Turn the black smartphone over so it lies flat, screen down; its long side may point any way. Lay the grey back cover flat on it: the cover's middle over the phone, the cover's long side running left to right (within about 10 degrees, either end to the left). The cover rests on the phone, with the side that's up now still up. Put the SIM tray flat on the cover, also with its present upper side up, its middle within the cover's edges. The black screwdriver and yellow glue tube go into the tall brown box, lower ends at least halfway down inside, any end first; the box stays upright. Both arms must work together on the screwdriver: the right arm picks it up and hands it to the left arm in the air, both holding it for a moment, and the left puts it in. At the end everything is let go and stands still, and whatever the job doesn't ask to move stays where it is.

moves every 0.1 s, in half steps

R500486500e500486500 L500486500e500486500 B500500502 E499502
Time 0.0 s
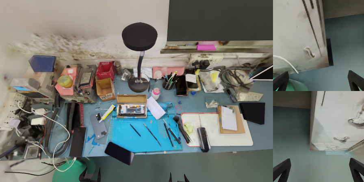C565 R569735204514562577599486493089e549704055 L419736214496562578598516493089e419704063 E500536

R498476498e500472498 L494470502e500472502
R498464498e500460498 L494458502e500460502
R500458498e500456498 L498454500e500456500
R500458498e498456498 L498454500e500454500
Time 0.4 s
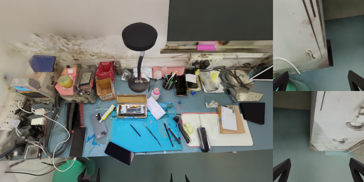C565 R569729204514562577599486493089e549699055 L419730214496562578598516493089e419699063 E500536

R500458498e498454498 L498454500e500454500
R498458498e500454498 L498454500e500454500
R498458498e500454498 L500454500e500454500
R500458498e500456498 L500454500e500454500
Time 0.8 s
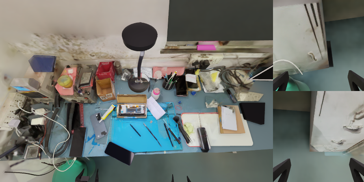C565 R569722204514562577599486493089e549692055 L419723214496562578598516493089e419692063 E500536

R500458498e500456498 L500454500e500456500
R500458498e500456498 L498456500e500454500
R500456500e498454500 L498456500e500454500
R500456498e498454498 L500454500e500454500
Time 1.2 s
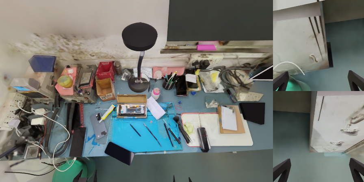C565 R569715204514562577599486493089e549685055 L419716214496562578598516493089e419685063 E500536

R498456498e500454498 L500454500e500454500
R498458498e500454498 L500454500e500454500
R500458498e500454498 L500454500e500454500
R500458498e500456498 L500454500e500454500
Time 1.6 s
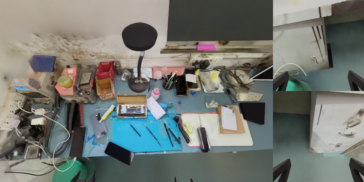C565 R569708204514562577599486493089e549678055 L419709214496562578598516493089e419678063 E500536

R500458498e500456498 L498454500e500456500
R500458500e500456500 L500456500e500454500
R500456500e500454500 L500456500e500454500
R500456500e500454500 L500454500e500454500
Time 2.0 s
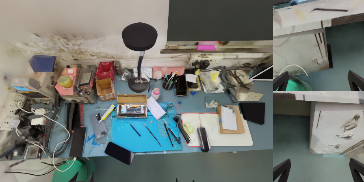C565 R569701204514562577599486493089e549671055 L419702214496562578598516493089e419671063 E500536

R500456498e500454498 L500454500e500454500
R500456498e500454498 L500456500e500454500
R500456498e500454500 L500456500e500454500
R500456500e500456500 L500454500e500454500
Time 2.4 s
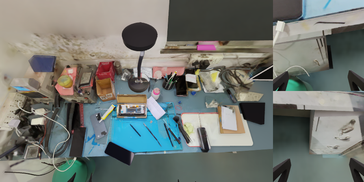C565 R569694204514562577599486493089e549664055 L419695214496562578598516493089e419664063 E500536

R500456500e500456500 L500454500e500456500
R500454500e500456500 L500454500e500454500
R500454500e500454500 L500456500e500454500
R500456500e498454500 L500456500e500454500
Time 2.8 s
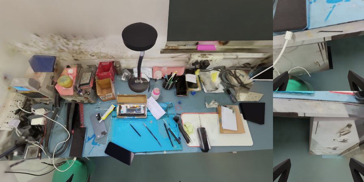C565 R569687204514562577599486493089e549657055 L419688214496562578598516493089e419657063 E500536

R500454500e500454500 L500454500e500454500
R500454500e500454500 L500454500e500454500
R500454500e500454500 L500454500e500454500
R500456500e500454500 L500454500e500454500
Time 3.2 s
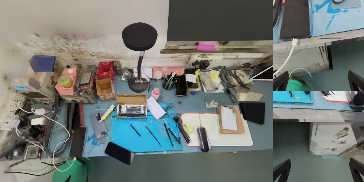C565 R569680204514562577599486493089e549650055 L419681214496562578598516493089e419650063 E500536

R500456500e500456500 L500454500e500456500
R500454500e500456500 L500454500e500456500
R498456500e500454498 L500456500e500454500
R498456498e500454498 L500456498e500454500
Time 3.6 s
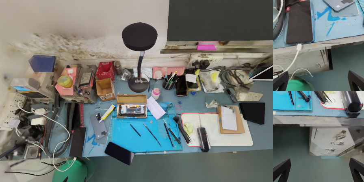C565 R569673204514562577599486493089e549643055 L419674214496562578598516493089e419643063 E500536

R500454498e500454500 L500454500e500454500
R500454500e500454500 L500454500e500454500
R500456500e500454500 L500454500e500454500
R500456500e500454500 L500454500e500454500
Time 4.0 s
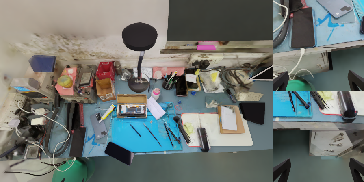C565 R569666204514562577599486493089e549636055 L419667214496562578598516493089e419636063 E500536

R500454500e498456500 L500454500e500456500
R500454500e500456500 L500456500e500456500
R498456500e500454500 L500456500e500454500
R500456500e500454500 L500456500e500454500
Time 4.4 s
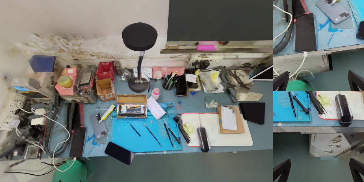C565 R569659204514562577599486493089e549629055 L419660214496562578598516493089e419629063 E500536

R500454500e500454500 L500454500e500454500
R500454500e500454500 L500454500e500454500
R500456498e500454498 L500454500e500454500
R500454500e500454500 L500454500e500454500
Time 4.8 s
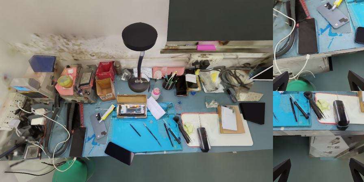C565 R569652204514562577599486493089e549622055 L419653214496562578598516493089e419622063 E500536

R498454500e500456500 L500454500e500456500
R500454500e500456500 L500454500e500456500
R500456500e500454500 L500454500e500454500
R500458500e500456500 L500458500e500456500
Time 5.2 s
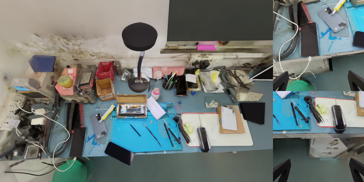C565 R569645204514562577599486493089e549615055 L419646214496562578598516493089e419615063 E500536

R500470500e498470500 L500470500e500470500
R500484500e498484498 L500484500e500484500
R498494500e500494500 L500494500e500494500
Re500496498 Le500496500
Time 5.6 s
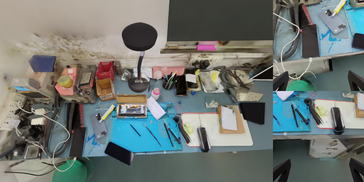C565 R569643204514562577599486493089e549612055 L419644214496562578598516493089e419612063 E500536

Re500498498 Le500498500
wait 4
B505501500
B510501500
B515502500
B518503500
B520503500
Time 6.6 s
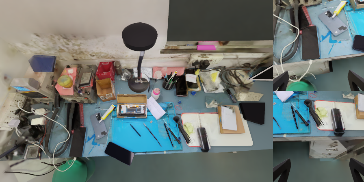C565 R569643207514562577599486493089e549612057 L419644217496562578598516493089e419612065 E500536

B520503500
B520503500
B520504500
B520504500
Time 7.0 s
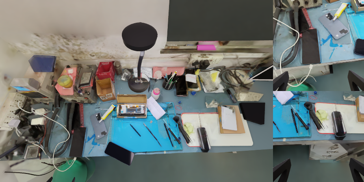C565 R569643212514562577599486493089e549612062 L419644221496562578598516493089e419612070 E500536

B520504500
B520504500
B520504500
B520503500
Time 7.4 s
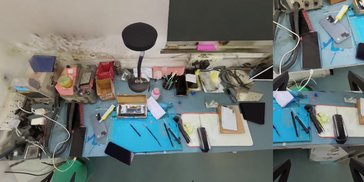C565 R569643217514562577599486493089e548612067 L419644226496562578598516493089e418612075 E500536

B520503500
B520503500
B520504500
B520504500
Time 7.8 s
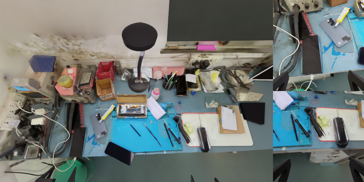C565 R568643222514562577599486493089e548612072 L418644231496562578598516493089e418612080 E500536

B520504500
B520504500
B520504500
B520504500
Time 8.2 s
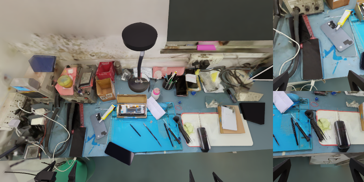C565 R568643227514562577599486493089e547612077 L418644236496562578598516493089e417612085 E500536

B520503500
B520503500
B520503500
B520504500
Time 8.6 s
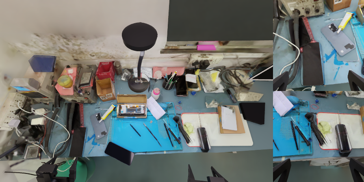C565 R568643232514562577599486493089e547612082 L418644241496562578598516493089e417612090 E500536

B520504500
B520504500
B520504500
B520504500
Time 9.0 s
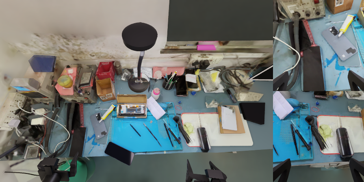C565 R567643236514562577599486493089e547612086 L417644246496562578598516493089e417612095 E500536

B520504500
B521503500
B521503500
B520503500
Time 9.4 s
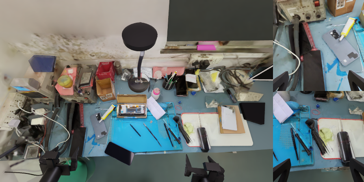C565 R567643241514562577599486493089e546612091 L417644251496562578598516493089e416612099 E500536

B520504500
B520504500
B520504500
B520504500
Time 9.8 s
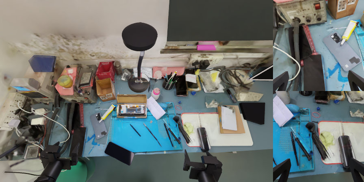C565 R567643246514562577599486493089e546612096 L416644255496562578598516493089e416612104 E500536

B520504500
B520503500
B520503500
B520503500
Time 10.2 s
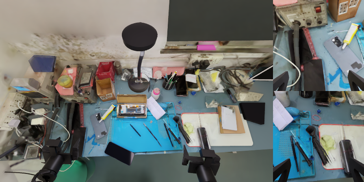C565 R566643251514562577599486493089e546612101 L416644260496562578598516493089e415612109 E500536

B520504500
B520504500
B520504500
B520504500
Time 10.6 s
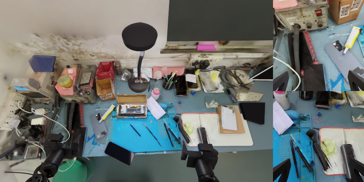C565 R566643256514562577599486493089e545612106 L416644265496562578598516493089e415612114 E500536

B520504500
B520504500
B520503500
B520503500
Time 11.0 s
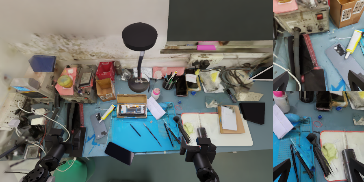C565 R565643261514562577599486493089e545612111 L415644270496562578598516493089e415612119 E500536

B520503500
B520504500
B520504500
B520504500
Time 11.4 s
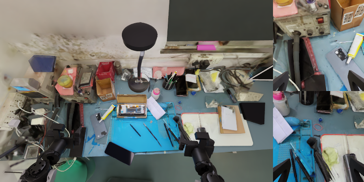C565 R565643266514562577599486493089e545612116 L415644275496562578598516493089e414612124 E500536

B520504500
B520504500
B520504500
B520503500
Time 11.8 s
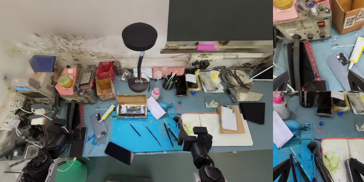C565 R565643270514562577599486493089e544612120 L414644280496562578598516493089e414612129 E500536

B520503500
B520503500
B520504500
B520504500
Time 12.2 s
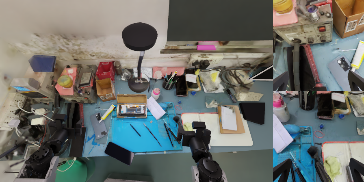C565 R564643275514562577599486493089e544612125 L414644284496562578598516493089e414612133 E500536

B521504500
B521504500
B521504500
B520503500
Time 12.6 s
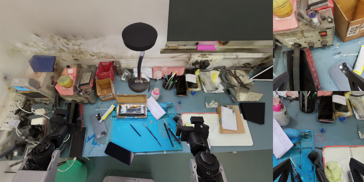C565 R564643280514562577599486493089e543612130 L414644290496562578598516493089e413612138 E500536

B520503500
B520503500
B520504500
B520504500
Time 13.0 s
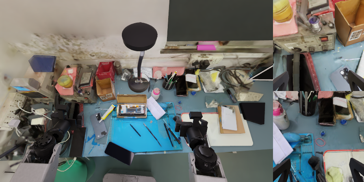C565 R564643285514562577599486493089e543612135 L413644294496562578598516493089e413612143 E500536

B515503500
B510502500
B506502500
hold
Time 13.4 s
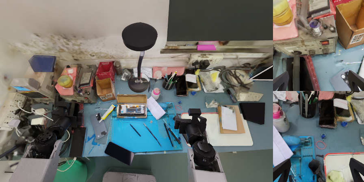C565 R563643288514562577599486493089e543612138 L413644297496562578598516493089e413612146 E500537

hold
hold
E500633
E500633
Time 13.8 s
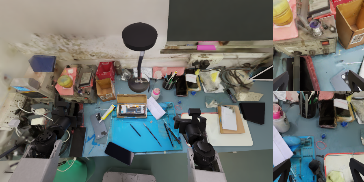C565 R563643288514562577599486493089e543612138 L413644297496562578598516493089e413612146 E500546

E500592
E500524
hold
hold
L515504487494512506500
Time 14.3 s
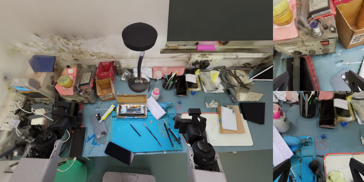C565 R563643288514562577599486493089e543612138 L413644297496563578598516492089e411612146 E500563

L530510472491524511500
L543516457485540519500
L540522445482546525500
L540524439478550528500
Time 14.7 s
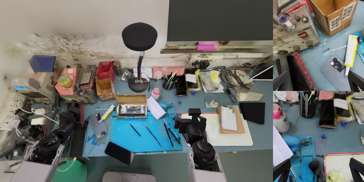C565 R563643288514562577599486493089e543612138 L424648289508570570591524465089e398609145 E500563

L546522439478554528500e379460516
L550520440480556527500e384456530
L550522438478558530500e391450544
L548514447480558529500e400448561
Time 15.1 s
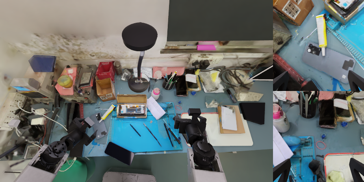C565 R563643288514562577599486493089e543612138 L436655275519582553568528432089e379603149 E500563

L545512451482556529500e413448572
L543512455482554529500
L539508461484550527500
L540504467486548525500
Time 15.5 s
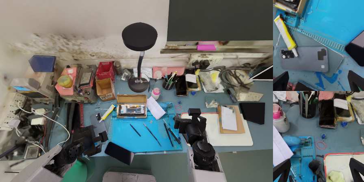C565 R563643288514562577599486493089e543612138 L447660262520592533532525409089e367595163 E500563

L544504467486550525500
L550508463484552525500
L555512460482554525500
L557514458482558525500e533490578
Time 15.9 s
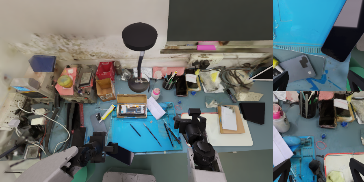C565 R563643288514562577599486493089e543612138 L455664252513598515497515401089e366590177 E500563

L561514456480560527500e547498577
L566518465483550521500
L560524474485542517500
L532532492493524511500
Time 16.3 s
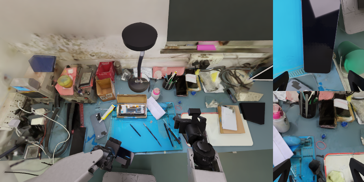C565 R563643288514562577599486493089e543612138 L467670242501600499462499408089e375591188 E500563

L516534505500508502500
L501528508e517516483
L494530494e513514479
L501518488
